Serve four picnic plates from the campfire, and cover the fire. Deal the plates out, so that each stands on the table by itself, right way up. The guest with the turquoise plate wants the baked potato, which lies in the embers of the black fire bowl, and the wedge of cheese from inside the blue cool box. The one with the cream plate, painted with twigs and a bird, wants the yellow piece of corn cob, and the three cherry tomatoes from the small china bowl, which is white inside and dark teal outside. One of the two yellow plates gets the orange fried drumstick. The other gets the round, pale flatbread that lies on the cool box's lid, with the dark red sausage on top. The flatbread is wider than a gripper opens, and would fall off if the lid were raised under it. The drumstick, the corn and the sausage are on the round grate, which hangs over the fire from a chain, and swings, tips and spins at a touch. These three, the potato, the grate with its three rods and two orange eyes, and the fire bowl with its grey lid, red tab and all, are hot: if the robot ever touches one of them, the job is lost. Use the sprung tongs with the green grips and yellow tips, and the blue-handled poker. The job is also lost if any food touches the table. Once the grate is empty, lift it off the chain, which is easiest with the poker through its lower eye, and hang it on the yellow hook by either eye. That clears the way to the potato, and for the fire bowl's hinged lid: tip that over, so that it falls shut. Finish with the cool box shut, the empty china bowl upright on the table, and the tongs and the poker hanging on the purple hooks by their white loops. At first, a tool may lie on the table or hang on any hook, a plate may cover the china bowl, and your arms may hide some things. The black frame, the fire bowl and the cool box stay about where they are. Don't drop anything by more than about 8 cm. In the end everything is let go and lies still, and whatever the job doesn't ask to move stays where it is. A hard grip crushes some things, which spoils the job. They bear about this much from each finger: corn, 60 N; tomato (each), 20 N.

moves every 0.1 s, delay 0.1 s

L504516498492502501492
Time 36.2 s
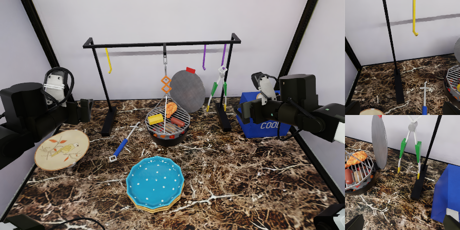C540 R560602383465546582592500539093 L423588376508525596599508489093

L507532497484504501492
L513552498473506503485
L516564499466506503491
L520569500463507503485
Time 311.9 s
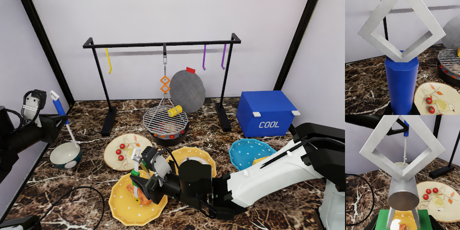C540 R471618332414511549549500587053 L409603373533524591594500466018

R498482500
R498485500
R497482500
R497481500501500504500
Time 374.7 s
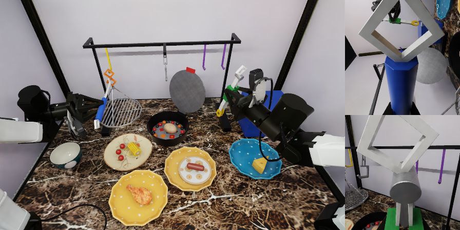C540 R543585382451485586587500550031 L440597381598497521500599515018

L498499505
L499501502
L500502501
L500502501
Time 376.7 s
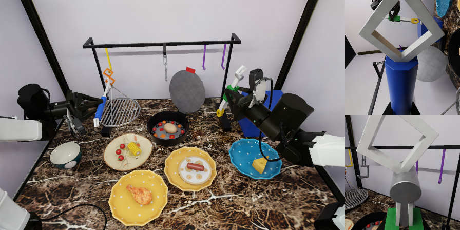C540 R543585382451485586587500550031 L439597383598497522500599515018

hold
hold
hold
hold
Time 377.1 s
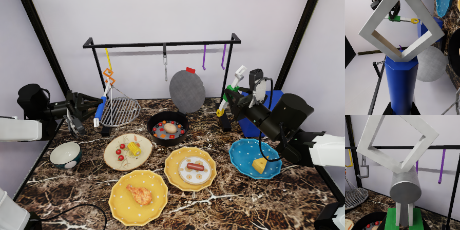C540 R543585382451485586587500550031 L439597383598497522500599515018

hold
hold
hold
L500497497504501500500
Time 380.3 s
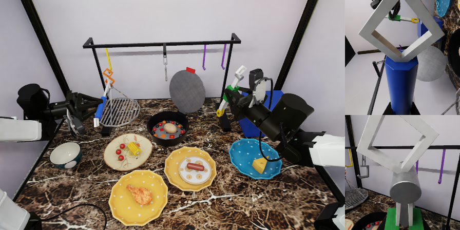C540 R543585382450485586587500550031 L439597383597497522500599514018

hold
hold
hold
hold
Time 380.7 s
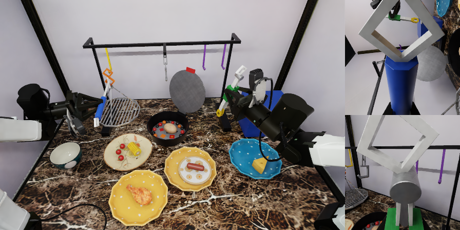C540 R543585382450485586587500550031 L439597383597497523500599514018

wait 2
L499503501
L499505501
L499505503
L499504503
L499502502
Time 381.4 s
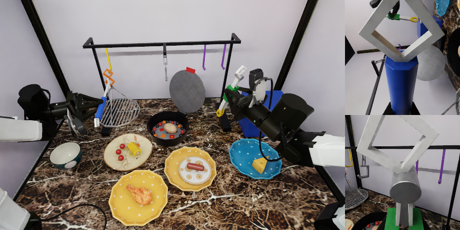C540 R543585382450485586587500550031 L439598383597497523500599513018

hold
hold
hold
hold
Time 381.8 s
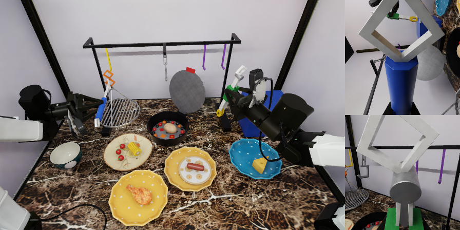C540 R543585382450485586587500550031 L439598384597497523500599513018

hold
hold
hold
hold
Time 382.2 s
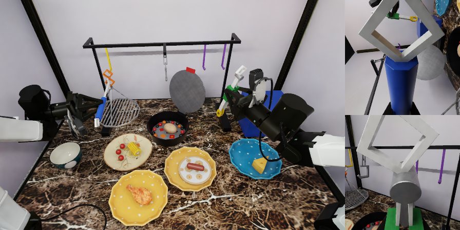C540 R543585382450485586587500550031 L439598384597497523500599513018

hold
L500499502
L500498504
L500498506
L500496507
L500497507
L500497507
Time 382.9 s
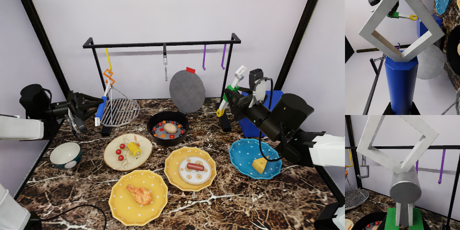C540 R543585382450485586587500550031 L439598385597497523500599514018

L500499507
L500499508
L500500508
L501500508
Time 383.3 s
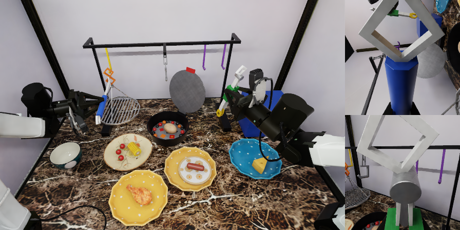C540 R543585382450485586587500550031 L439598388597497523500599514018

L501499508
L501499509
L501498509
L501498509
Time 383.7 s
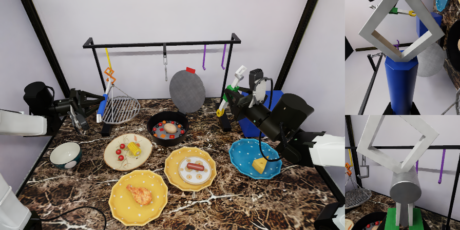C540 R543585382450485586587500550031 L438599390597497523500599513018

L501498506
L501498503
L501498501
L501498501
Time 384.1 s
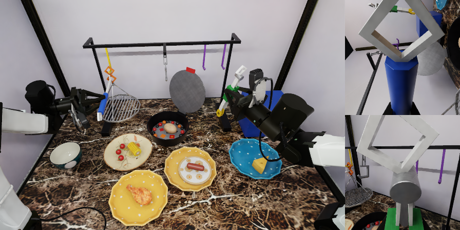C540 R543585382450485586587500550031 L438599392597497523500599514018

L501501501
L501504501
L501507501
L502508500
L502508499
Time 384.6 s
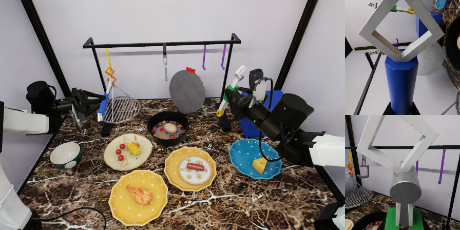C540 R543585382450485586587500550031 L438600393597497523500599513018

L502509498
L502510498
L502512498
L502514497
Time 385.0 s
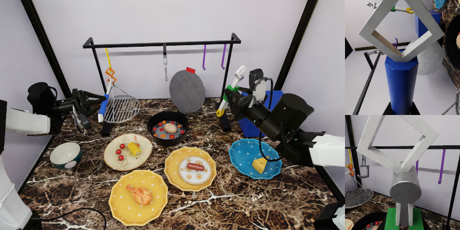C540 R543585382450485586587500550031 L438601393597497523500599515018

L502516497
L502515496
L502513496497501500500
L502511496496501500500
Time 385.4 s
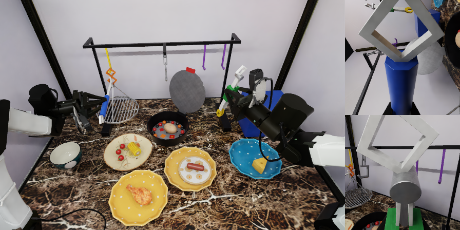C540 R543585382450485586587500550031 L438603393597496523500599517018

L501510496496501499500
L502510496496501499500
L502510496496501500500
L502509496495501500500
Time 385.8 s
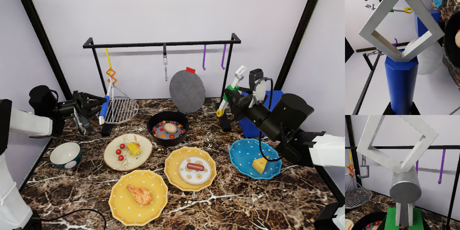C540 R543585382450485586587500550031 L438604393597496523500598518018

L501506497495500500500
L500504498496500500500
L500502498
hold
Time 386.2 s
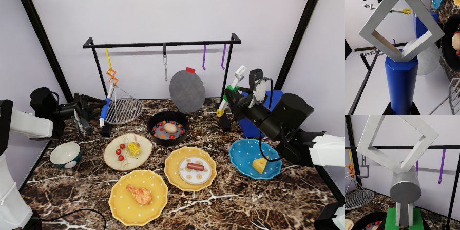C540 R543585382450485586587500550031 L438606393597497523500599515018

hold
L500497499
L500497499
L500497499
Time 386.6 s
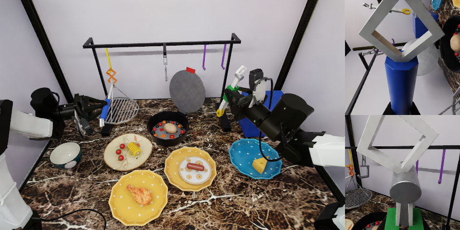C540 R543585382450485586587500550031 L438606393597497523500599513018

L500497499
L500498499
hold
hold
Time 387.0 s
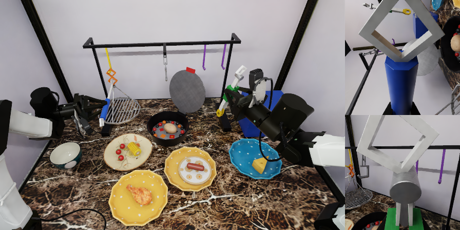C540 R543585382450485586587500550031 L438606392597497523500599513018

hold
hold
L501501498
L501502495
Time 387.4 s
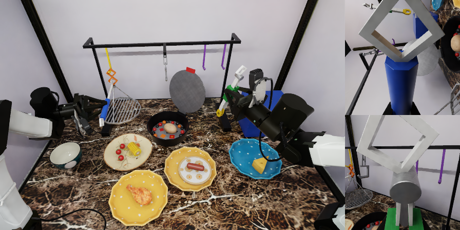C540 R543585382450485586587500550031 L438606392597497523500599513018

L501503493
L500504491
L500503490
L500502489
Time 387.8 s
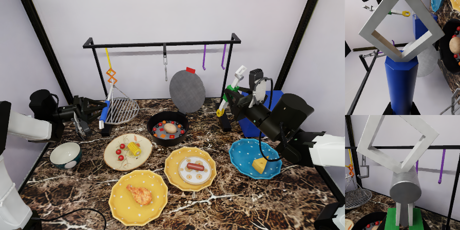C540 R543585382450485586587500550031 L438607390597497523500599513018

L500501493
L500501494
L500501494
L500501493
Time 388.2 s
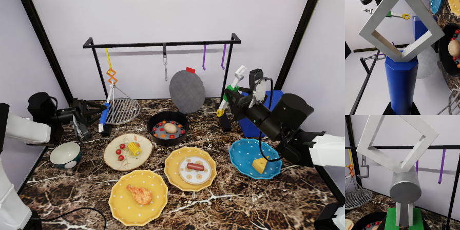C540 R543585382450485586587500550031 L439607387597497523500599513018

L500500492
L500499492
L500499493
L500498496
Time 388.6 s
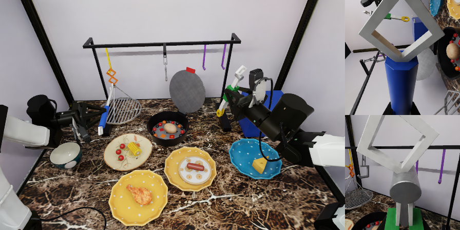C540 R543585382450485586587500550031 L439608385597497523500599513018

L500498498
L500498500
hold
hold
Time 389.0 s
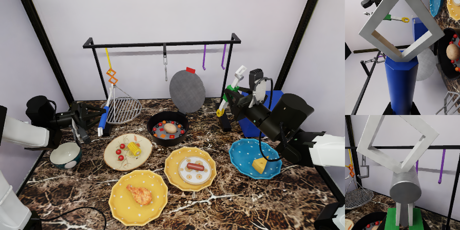C540 R543585382450485586587500550031 L439608384597497523500599513018

hold
hold
hold
hold
hold
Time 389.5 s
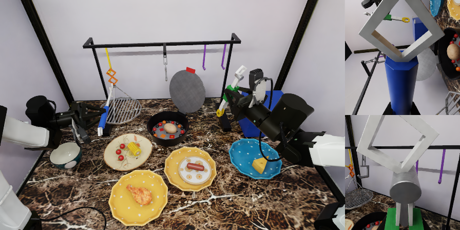C540 R543585382450485586587500550031 L439608384597497523500599514018

hold
R486503500500490499500 L500498491500500499500
R472506501499481498500 L500497482499499498500
R456517509497471496500 L497491476493495493500
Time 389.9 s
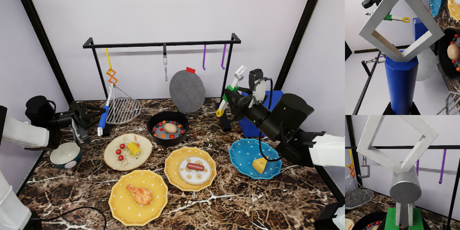C540 R541586381448486584585500553031 L439608383597497523500599513018

R446522517495465494500 L493484475487492489500
R444521524495464495514 L488479487482488486500
R445519526496464495500 L484477498478485483500
R453512523498471497500 L482478507475483482500
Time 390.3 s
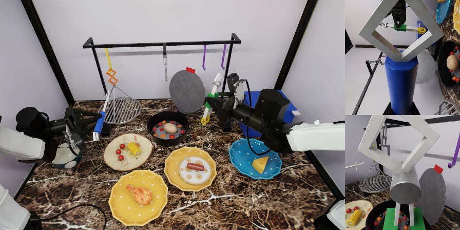C540 R527597389426498567567499574039 L438605374596493528507600501018

R461507522500478499491 L481482510472483481500
R470504518501487500495 L479485510472482481500
R476503518502493501495 L478488511471482481500
R479505518502498501500 L477493511470482481500
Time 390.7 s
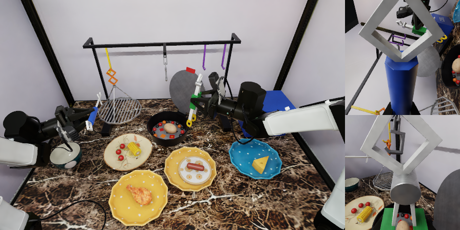C540 R516602396414501551551501586040 L434599374590486542523596483018

R480505518503500502500 L477497512470482481500
R477505516503500502506 L476501512469482481500
R475505515503500502506 L476504512469482481500
R476505514503500502508 L475507511469482481500
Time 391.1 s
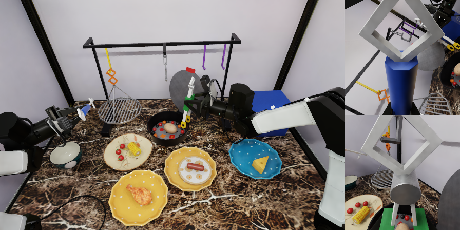C540 R510608401413503549549502587044 L429594373581484557540586467018

R477506514502500502500 L475510510469482481500
R484501510502500502500 L475513510469482482500
R490495507503501502500 L475516509469482482500
R496490505503501502500 L475518509469482482500
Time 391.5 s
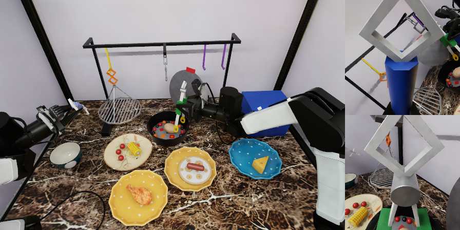C540 R504614403412504548548502588050 L424592373570486570557569456018

R497487505504501503500 L474520508469482482500
R497487504504501503500 L475522507470482482500
R497487504504501503500 L475521506471482482500
R498489504503501502500 L477520506473482483500
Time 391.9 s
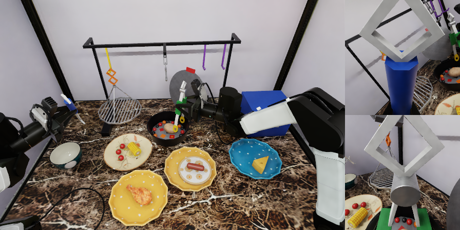C540 R504613404412503548548501588050 L419595372558495582573547451018

R498495502 L477519505474482483500
L478518505475483484500
R499503500 L479516504476483484500
R500504500 L480513503478484485500
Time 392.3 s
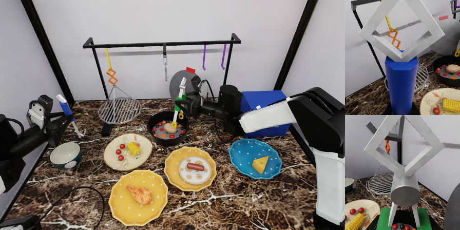C540 R503610404413500549549500587050 L414601372545508589586523454018

R500502500 L481512502479485485500
L486503502485489489500
L489496503491492493500
L492492504497495497500
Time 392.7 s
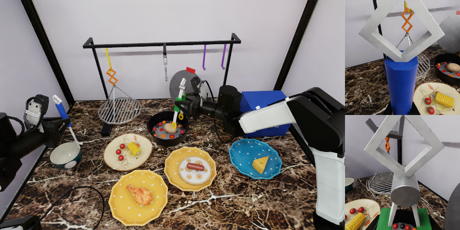C540 R503610404413500549549500587050 L410605371536520591593502462018

L494491504500497499500
L496491504
L496490504
L497489504503499501500
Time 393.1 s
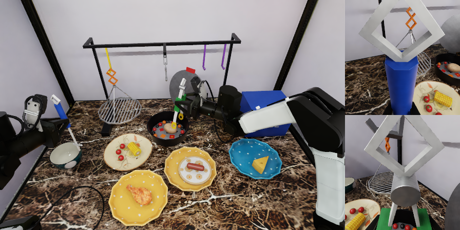C540 R503610404413500549549500587050 L410605371535523591594498465018

L497489504503499502500
L498489504503499502500
L498492503
L499497502
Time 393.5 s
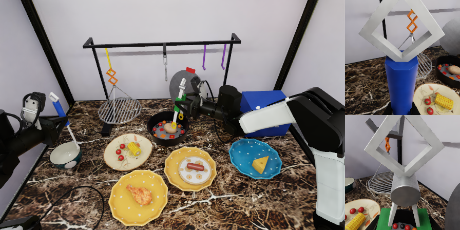C540 R503610404413500549549500587050 L409603372534521592594500466018

hold
hold
hold
hold
hold
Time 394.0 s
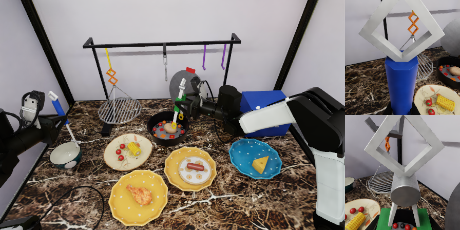C540 R503611404413500549549500587050 L409602372533521592594500466018

hold
hold
hold
hold
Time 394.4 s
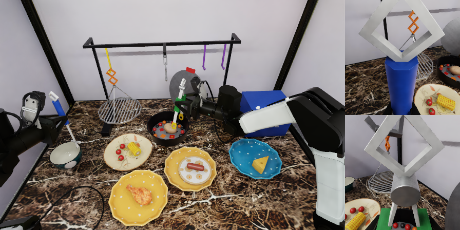C540 R503611404413500549549500587050 L409603372533521592594500466018

hold
hold
hold
hold
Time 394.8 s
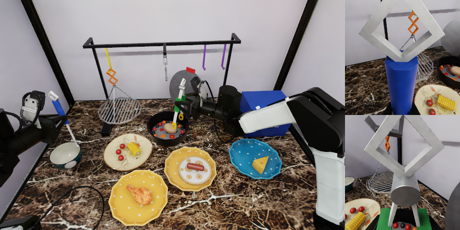C540 R503611404413500549549500587050 L409602372533521592594501466018

R495505502
R490511504500500501500
R485516507
R481521508501500502500
R482518507501500503500
R485512506503501504500
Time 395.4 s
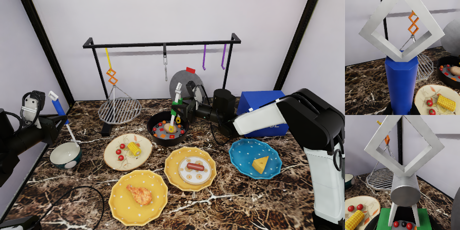C540 R499617406413503548548501587050 L409602372533521592594501466018

R490506505503501505500
R493503504504501505500
R496503503504500505500
R497504502503500504500
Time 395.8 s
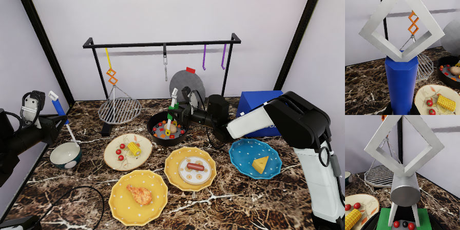C540 R496623407413502549549502587050 L409602372533521592594501466018

R497501501503500504500
R498497501503500503500
R498493500503500503500
R498492500503500503500
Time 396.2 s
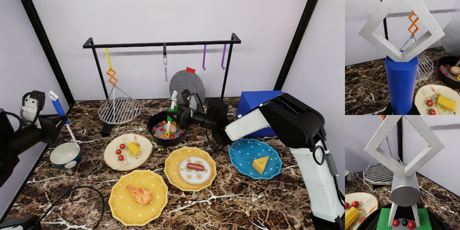C540 R495626407413502549549502587050 L409602372533521592594501466018

R498493500502500503500
R498493500502500503500
R499494500502500503500
R499497500
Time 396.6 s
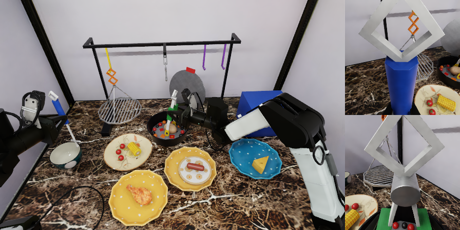C540 R495624408413499549549501587050 L409602372533521592594501466018

R500500500500500501495
R500502500499500500495
R500502500499500500495
R500501500500500500491
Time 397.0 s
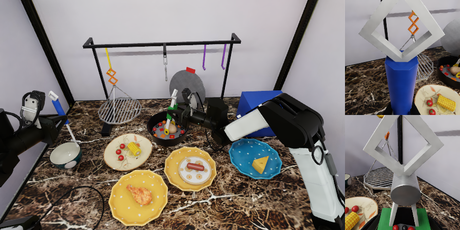C540 R495623408413498549549501587047 L409602372533521592594501466018

R500501500500500499495
R500501500500500499491
R500501500500500499491
R500501500500500499495
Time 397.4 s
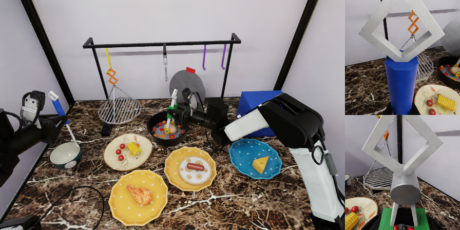C540 R495623408413497549549501587043 L409602372533521592594501466018

R500502500500500499495
R500497499500500499495
R501493499500500499506
R502488499
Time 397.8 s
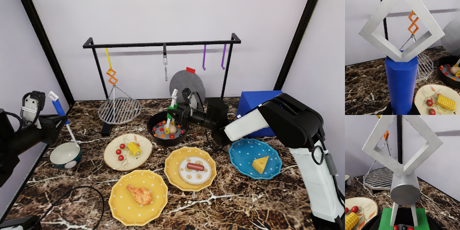C540 R495623408413497549549501587043 L409603372533521592594501466018

R503484498
R507478496
R511471493
R515465490
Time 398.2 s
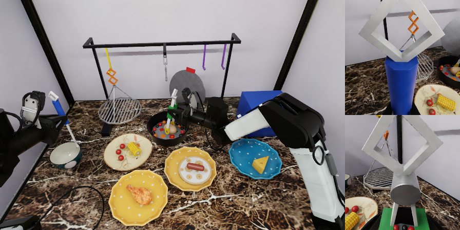C540 R495623408413499549549502587043 L409603372533521592594501466018

R520460488
R525463485
R529468484
R532477483
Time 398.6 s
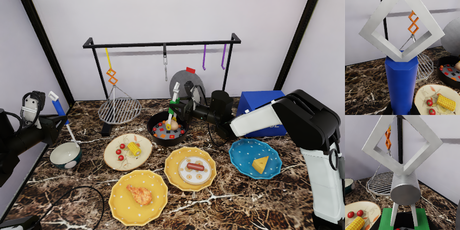C540 R498614405413498549549502587043 L409603372533521592594501466018

R532483484
R529487484
R524488485
R518490488
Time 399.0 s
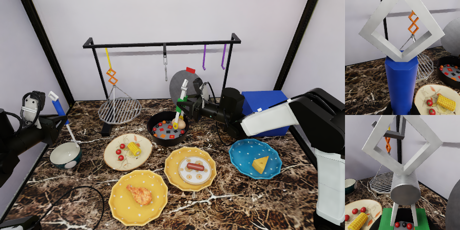C540 R505610402413499550550502587043 L409603372533521592594501466018

R516490489
R516490489
R517491489
R518489489
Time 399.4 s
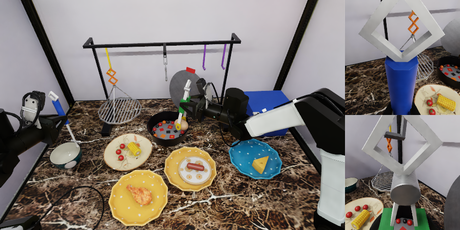C540 R507610400413499549549502587043 L409603372533521592594501466018

R518487489
R517488489
R514490491
R512492492
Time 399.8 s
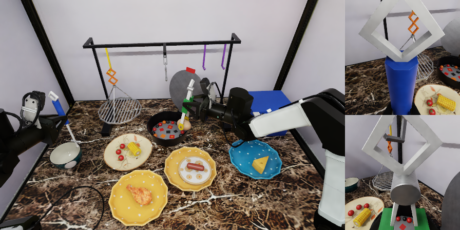C540 R510608399413499549549502587043 L409603372533521592594501466018

R510494493
R510494493
R510493494
R510493494
